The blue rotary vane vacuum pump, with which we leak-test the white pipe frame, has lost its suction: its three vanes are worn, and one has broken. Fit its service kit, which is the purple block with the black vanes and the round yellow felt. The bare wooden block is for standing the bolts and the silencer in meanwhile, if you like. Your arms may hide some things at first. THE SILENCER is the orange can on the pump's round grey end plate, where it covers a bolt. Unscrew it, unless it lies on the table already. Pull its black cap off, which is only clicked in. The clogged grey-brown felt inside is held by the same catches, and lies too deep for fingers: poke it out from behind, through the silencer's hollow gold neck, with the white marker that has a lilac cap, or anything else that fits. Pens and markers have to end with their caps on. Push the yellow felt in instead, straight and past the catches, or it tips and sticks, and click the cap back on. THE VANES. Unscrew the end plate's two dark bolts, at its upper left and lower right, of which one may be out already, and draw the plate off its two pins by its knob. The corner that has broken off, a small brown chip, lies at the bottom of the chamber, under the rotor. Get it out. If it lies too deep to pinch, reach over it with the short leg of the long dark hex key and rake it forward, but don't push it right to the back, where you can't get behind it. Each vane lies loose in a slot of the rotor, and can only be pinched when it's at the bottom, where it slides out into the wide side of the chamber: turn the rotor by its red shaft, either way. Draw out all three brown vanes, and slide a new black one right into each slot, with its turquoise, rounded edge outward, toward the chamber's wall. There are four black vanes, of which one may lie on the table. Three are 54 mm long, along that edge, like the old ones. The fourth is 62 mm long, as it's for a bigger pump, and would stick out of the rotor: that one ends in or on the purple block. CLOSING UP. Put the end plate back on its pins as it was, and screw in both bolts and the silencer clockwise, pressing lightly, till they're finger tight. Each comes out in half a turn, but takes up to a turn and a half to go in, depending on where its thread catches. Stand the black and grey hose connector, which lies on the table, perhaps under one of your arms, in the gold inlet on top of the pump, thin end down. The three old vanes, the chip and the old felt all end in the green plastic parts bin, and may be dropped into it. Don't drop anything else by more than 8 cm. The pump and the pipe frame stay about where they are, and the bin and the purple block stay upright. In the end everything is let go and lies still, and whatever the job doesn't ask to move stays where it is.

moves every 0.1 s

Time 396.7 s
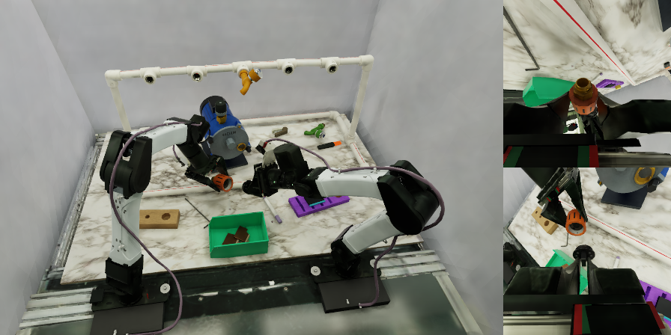C544 R498688422429548551568528568009 L474697436537593502554476581052

R493506505488505487492 L444479497512505520490
R495509503487505486492 L441482496511505521490
R496509502487506486492 L441487493509506523490
R496510501487506486492 L440490491507506523490
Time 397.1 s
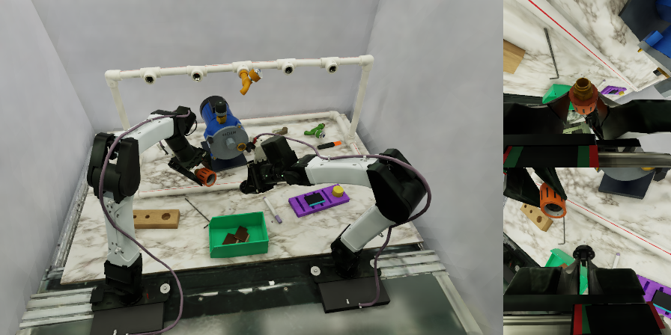C544 R496690424437563547573526563009 L458691438523596513561475575052

R497509501487506486492 L440491491507506524490
R497509501487506485492 L440490491508506524490
R497509501487506485492 L439488492508506524490
R498509500487506485492 L439486492508506524490
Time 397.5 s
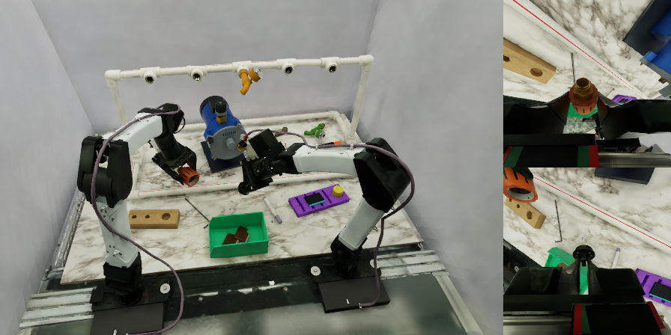C544 R494692425446573541578524558009 L446689437509598519567480571052

R499510499486506485492 L439486493508506524490
R500510499486506484492 L439487493508505524490
R499510498486506484492 L440487494509505524490
R500510497487506484492 L440485497510505524490
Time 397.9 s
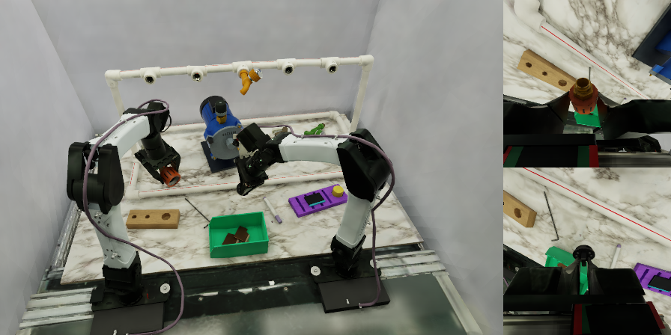C544 R493694426457584533582521553009 L431687436494597525573487567052

R500510496487506484492 L440484500511506524490
R501510496487506483492 L440482502512506525490
R501509497487506483492 L440482503511505525490
R502511496485506481492 L455485503509504520490
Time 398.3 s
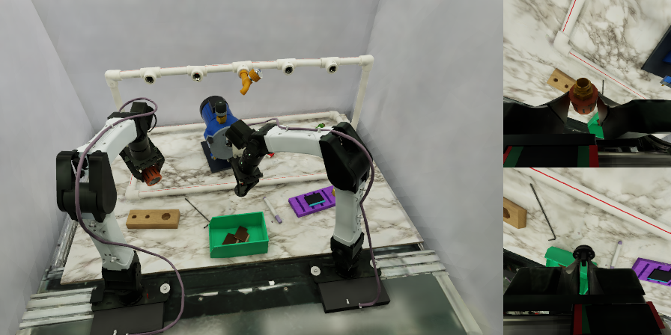C544 R491696427470593523587516547009 L414684435479591535578494562052

R503512495483507479492 L470487504507502515490
R503514494482507477492 L483491503505502511490
R504517492481507475492 L488493502503500509490
R508524489484506479492 L489493501503500508490
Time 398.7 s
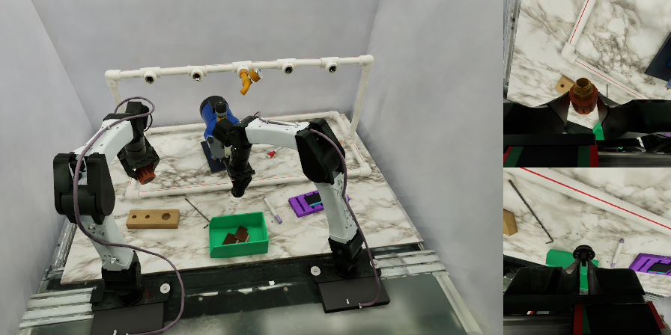C544 R488700429486598510591509541009 L411683436475589537580497560052

R511527487488504483492 L490492501503499507490
R513527486491503487492 L491493501503499506490
R509520490495502490492 L493494500502499504490
R507520492496502492492 L496497500501499503490
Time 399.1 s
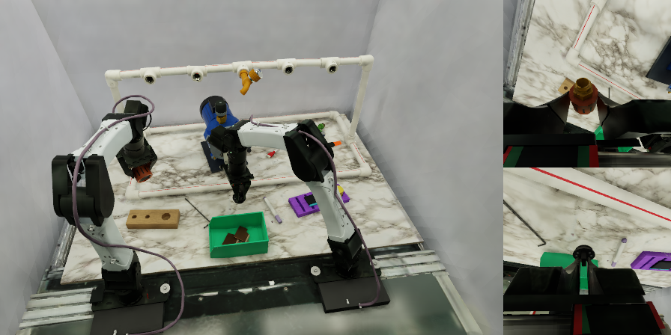C544 R489706428493600503592505539009 L408681436471587540580499560052

R506520493497502493492 L498500500
R506520493498502494492
R505520494498501494492
R504520495498501494492
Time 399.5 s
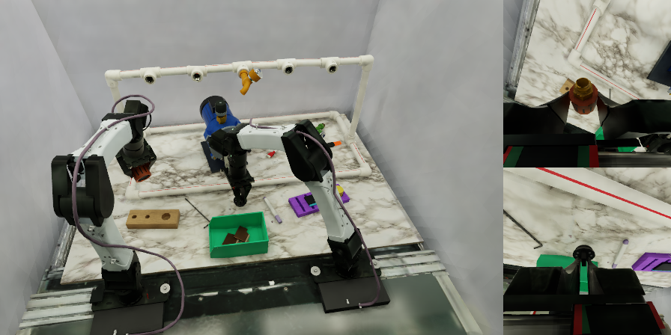C544 R490709427495600502592504538009 L408681436469586540580501561052

R503519496499501495492 L501502500
R504520495499501495492
R504516495499501495492
R504513495499501495492
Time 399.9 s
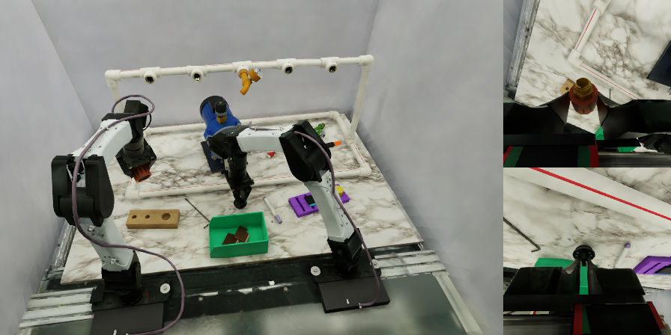C544 R489712427495600502592504538009 L408681436469586540580501561052

R503510495499501495492
R504510495498501495492
R505510494498501494492
R505510494498501494492
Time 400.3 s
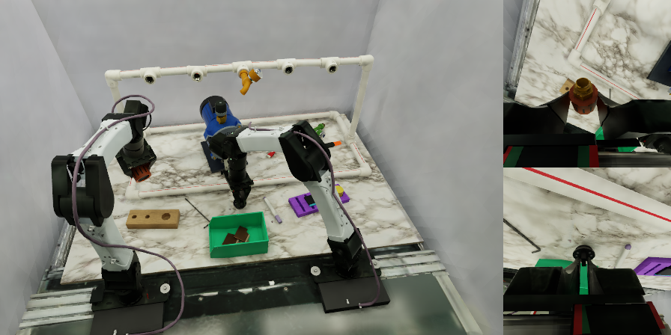C544 R489713427495600502592504538009 L408681436469586540580501561052

R505508494498501495492
R504504496499501496492
R503499498
R503498499
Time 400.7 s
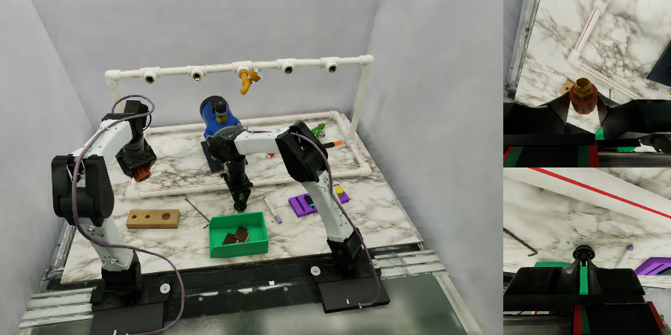C544 R490715426498600501593501537009 L408681436469586540580501561052

R502498499
hold
hold
hold
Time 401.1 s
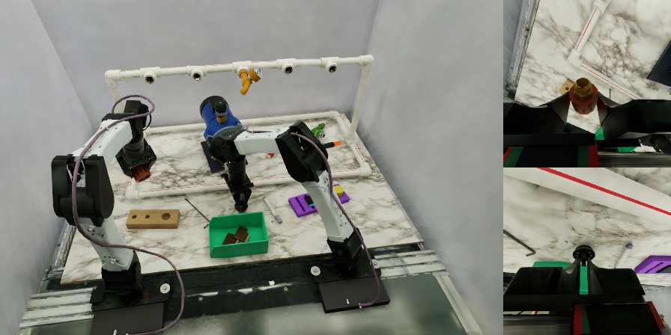C544 R490715426499600501593500537009 L408681436469586540580501561052

hold
R498499501
R498499501
R498499501
R499499501
R499499501
hold
R499499501
R499499501
R499499501
R499499501
hold
R499502501
R499505501
R499505501
R500505500
R500505500500500500516
R500504500500500500516
R500504500500500500514
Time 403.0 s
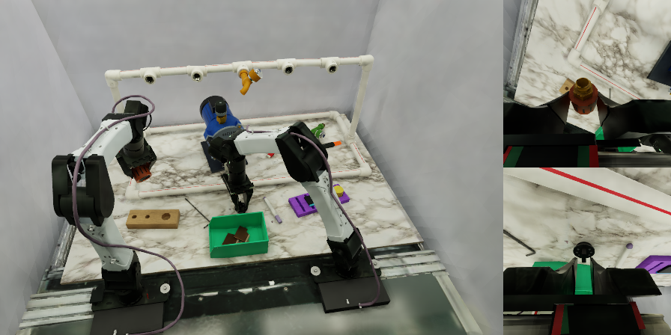C544 R490715426499600501593500537023 L408681436470587539580500560052

R500505500
R500505500
R501504499
R502504499
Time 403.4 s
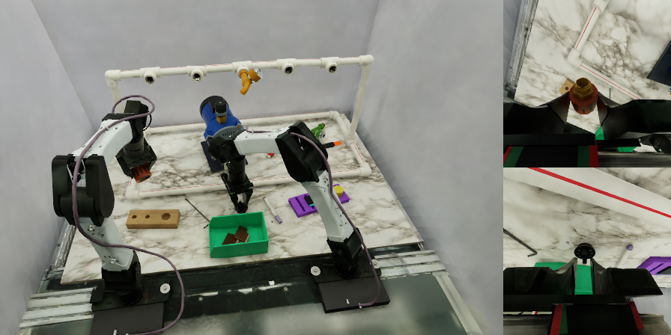C544 R490715426498600501593501537023 L408681436470587539580500560052

R501490498
R501475497499499499500
R486464496504495502500
R471455497509491505500
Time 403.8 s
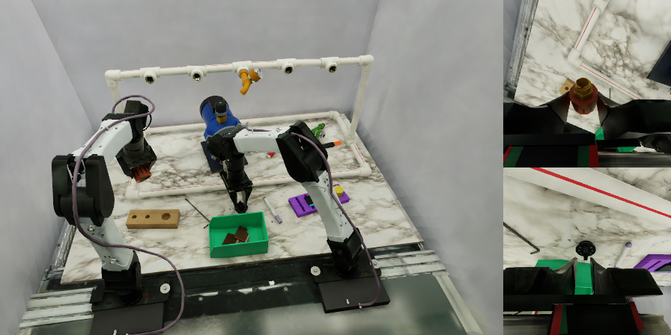C544 R488712426498600503592501538023 L408681436470587539580500560052

R460458495512488508500
R456462495514487509500
R468471499512490507500
R469473502513490507500
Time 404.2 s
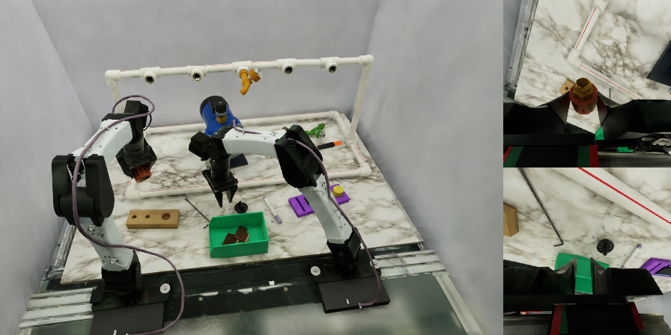C544 R476705423491599510587503549023 L408681436470587539580500560052

R464473505515490509500
R466475507514491509500
R459475506515489510500
R456476506515488511500
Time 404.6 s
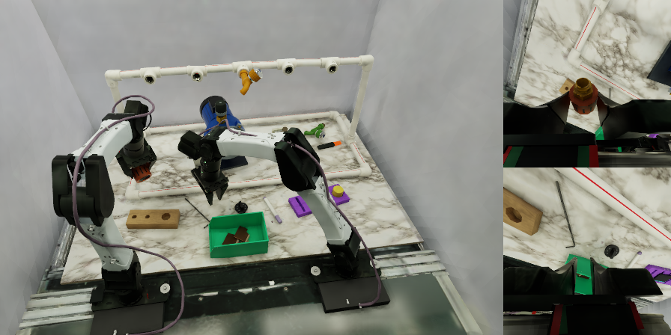C544 R466700422483596520581502558023 L408681436470587539580500560052

R462479508514490509500
R466493507512492508500
R472505508511494507500
R475511508510495506500
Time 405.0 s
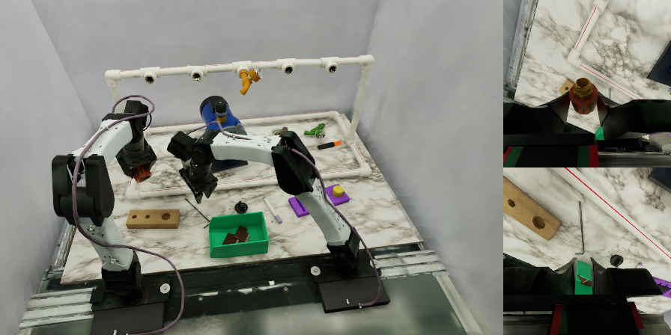C544 R457699422475593527576502565023 L408681436470587539580500560052

R482510508508496505500
R488511507506497503500
R492510507504498503500
R494510506504499502500
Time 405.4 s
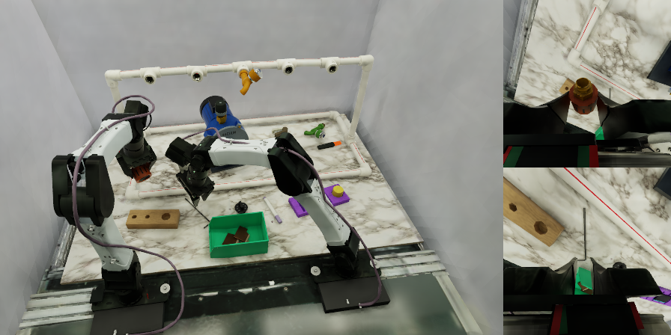C544 R455702422472591529574501567023 L408681436470587539580500560052

R495510506503499502500
R495510506503500502500
R496509505503500502500
R496509505503500501500
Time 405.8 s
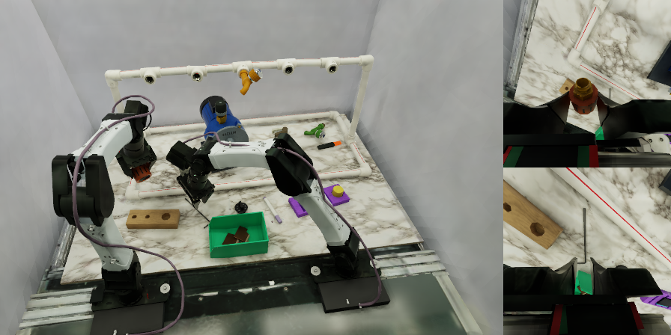C544 R455706422472591530574501567023 L408681436470587539580500560052

R496508505
R495504505
R496502504
R497500504
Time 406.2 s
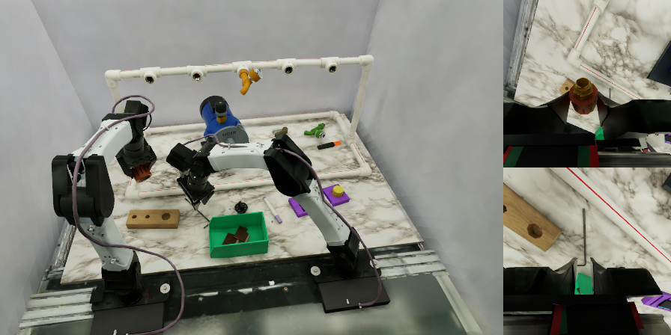C544 R454708423472591530574501567023 L408681436470587539580500560052

R497499504
R497499503
R498499503
R498500503
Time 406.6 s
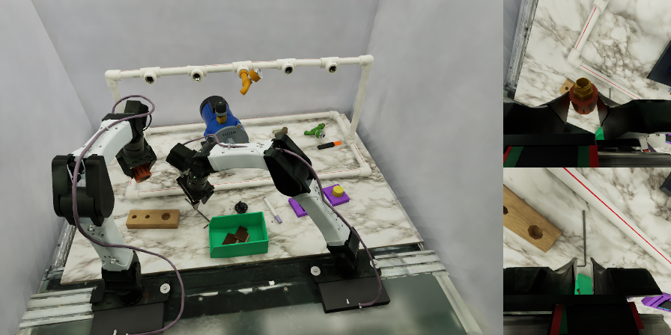C544 R454708423471591531574500567023 L408681436470587539580500560052

R499500502
hold
hold
hold
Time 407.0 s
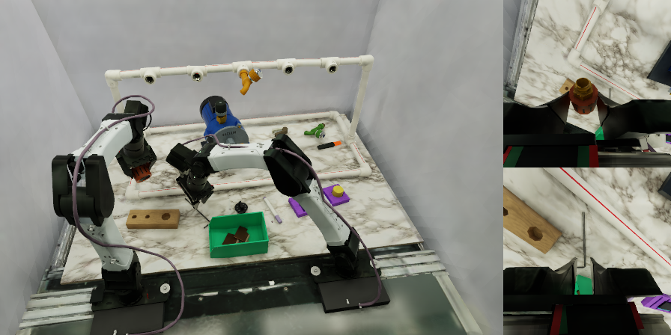C544 R454708424471590532574500567023 L408681436470587539580500560052

hold
R499503501
R499506501
R498509502
R499511503499499500500
R499512503
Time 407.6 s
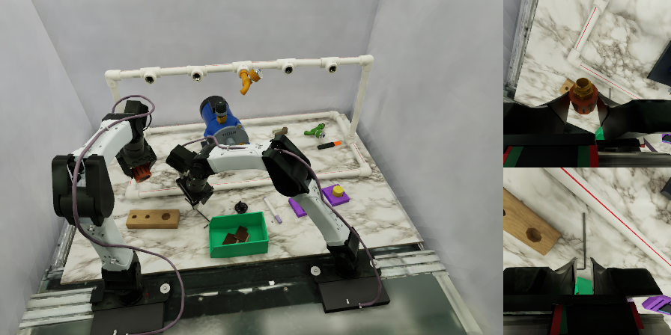C544 R453710424471590532574499568023 L408681436470587539580500561052

R499511503
R498509503
R498506502
R499503502
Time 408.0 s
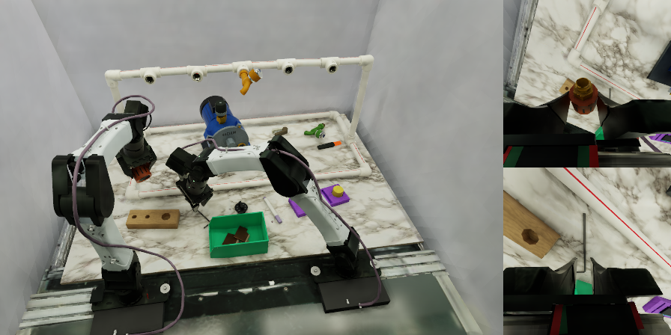C544 R453712424471590532573499568023 L408681436470587539580500561052

R499502501
hold
hold
R500506500
R499509500
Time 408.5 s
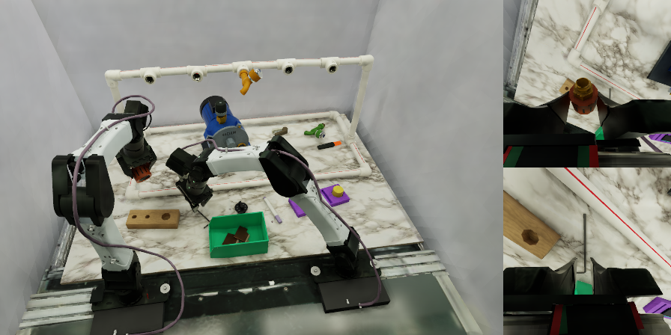C544 R452713424471590532573499568023 L408681436470587539580500561052

R500512501
R500510501
R500509501
R499507501
